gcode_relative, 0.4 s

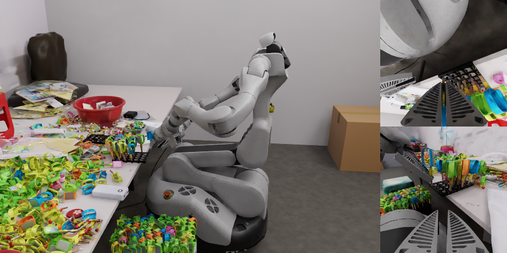R 261 22 17, 35 85 -40, 93 -38 0, 18. L 261 149 69, 61 -33 -72, 45 89 -3, 6. Base. Camera -431 1803 829, 27 -90 -34, -96 -28 0

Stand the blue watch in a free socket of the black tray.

T1 G91 G1 X0.0 Y0.0 Z0.0 A0.0 B0.0 C0.0 S19.8
T2 G91 G1 X28.0 Y-23.6 Z-13.0 A1.4 B-1.4 C-2.2 S0.0
